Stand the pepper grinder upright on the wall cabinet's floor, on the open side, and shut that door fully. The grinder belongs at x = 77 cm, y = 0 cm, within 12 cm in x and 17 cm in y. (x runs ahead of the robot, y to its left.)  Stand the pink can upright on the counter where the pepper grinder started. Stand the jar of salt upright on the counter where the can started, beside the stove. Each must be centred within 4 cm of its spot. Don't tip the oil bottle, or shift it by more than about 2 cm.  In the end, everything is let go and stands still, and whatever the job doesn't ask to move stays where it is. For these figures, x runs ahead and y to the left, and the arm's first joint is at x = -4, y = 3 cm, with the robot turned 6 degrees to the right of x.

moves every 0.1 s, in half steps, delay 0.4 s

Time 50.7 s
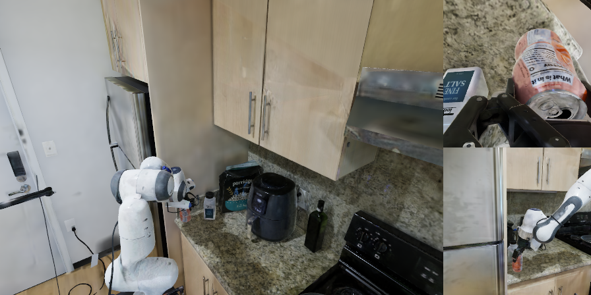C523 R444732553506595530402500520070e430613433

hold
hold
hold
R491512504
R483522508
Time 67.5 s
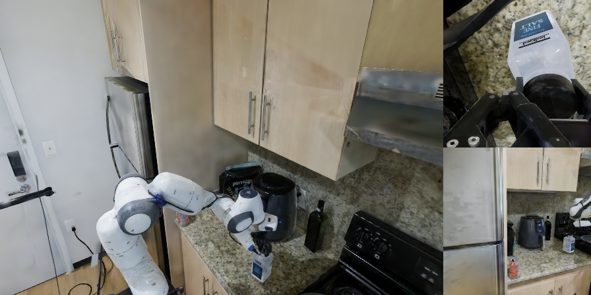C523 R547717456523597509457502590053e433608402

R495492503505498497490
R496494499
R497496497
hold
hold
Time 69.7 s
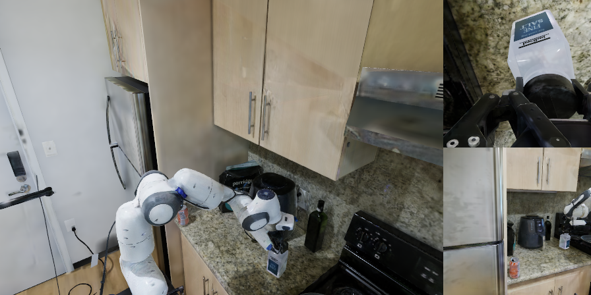C523 R567718462526596514456499590053e448611414

R519520499
R517516499
R515516498
R515514498498500499523
R513514498498500499523
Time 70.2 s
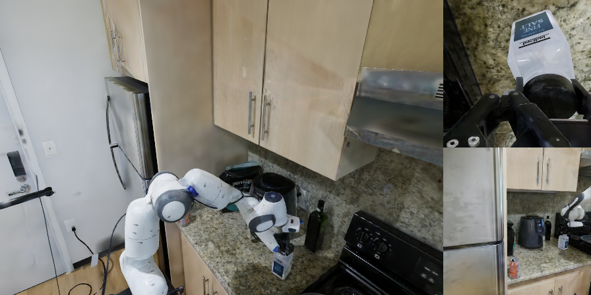C523 R573724464525596513456499590053e455614420

R513514498498500501523
R510518494497500503516
R504522493495500503508
R500526492495500505500
R500526494495500505500
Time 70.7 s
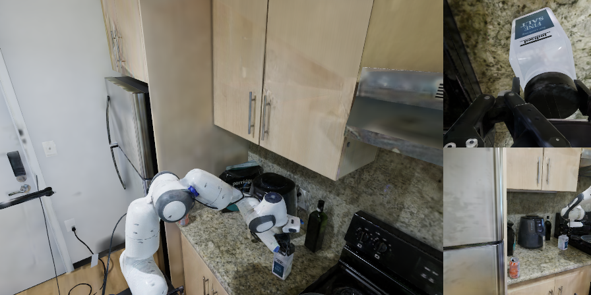C523 R574723464526596514456499590064e455614420

R499522496
R501514498
R502504501
hold
R499494502
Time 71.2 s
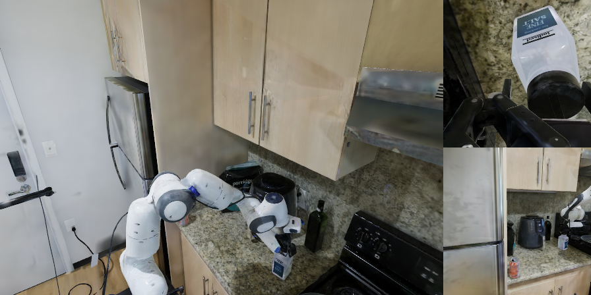C523 R575725464526596513456499590076e456615421

R490472497500500500505
R484450491500500500505
R469418485500500500509
R454392479502502501505
R442386477
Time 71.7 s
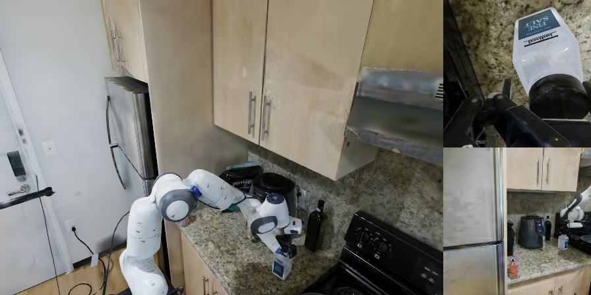C523 R576726464525596512456500590077e457615421

R434394475
R443430480
R454466487
R467494493
R476508495
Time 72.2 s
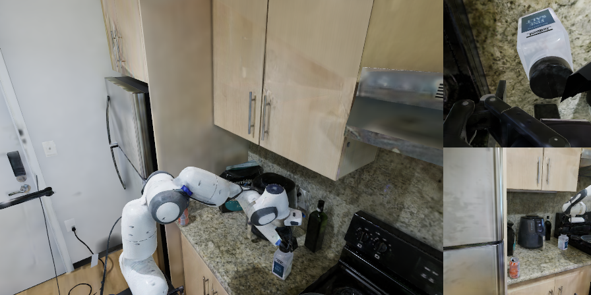C523 R573712461524596511455501589087e451612416

R482508497
R484506499
R487500501
R492496500
R496494501
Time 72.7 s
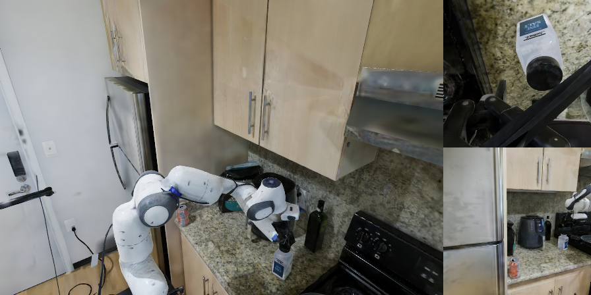C523 R568705459524596512455500589087e445610411

R498496499
hold
hold
hold
hold
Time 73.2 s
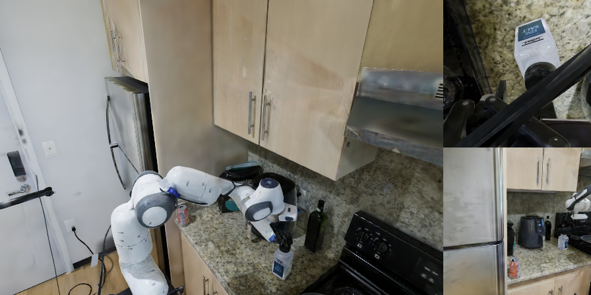C523 R567705459524596512456500590087e444610410

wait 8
R504500499
R504500499
R504500499
R504500499
R504500499
R504500499
hold
hold
hold
hold
hold
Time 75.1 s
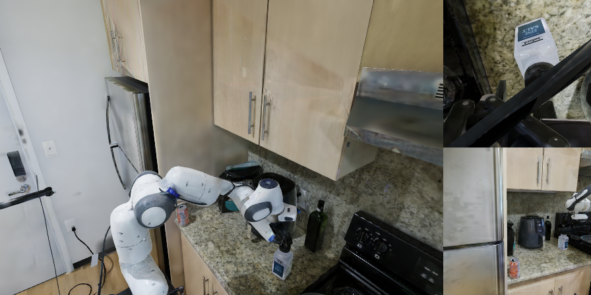C523 R566705459524596512456500590087e443610410

hold
hold
hold
hold
hold
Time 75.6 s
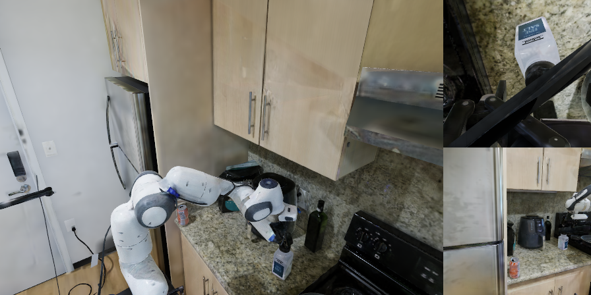C523 R567705459525596512456500590087e443610410

done
